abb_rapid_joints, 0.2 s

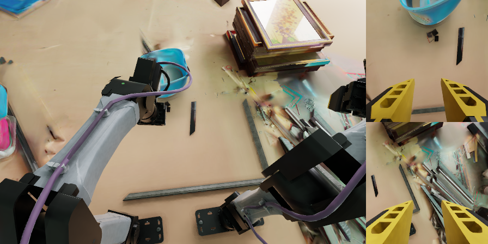R joints -65 93 104 -80 -17 -37, 189 -444 282, 41 -18 -89, -43 -90 -1, 45. L joints -22 84 66 -52 -6 -10, 310 46 154, 37 -3 -93, -18 -98 -3, 45. Camera -18 -7 687, 48 -7 -87, -15 -99 0
T_ROB_R: MoveAbsJ [-65.4,93.1,104.2,-80.2,-17.3,-36.8], vmax, fine, tool0;
T_ROB_R: g_MoveTo 45.0;
T_ROB_L: MoveAbsJ [-21.7,83.8,66.1,-51.6,-6.2,-10.1], vmax, fine, tool0;
T_ROB_L: g_MoveTo 44.5;

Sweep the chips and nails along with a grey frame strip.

T_ROB_R: g_MoveTo 44.9;
T_ROB_L: MoveAbsJ [-14.1,76.0,66.4,-60.4,-0.4,-0.3], vmax, fine, tool0;
T_ROB_L: g_MoveTo 45.0;
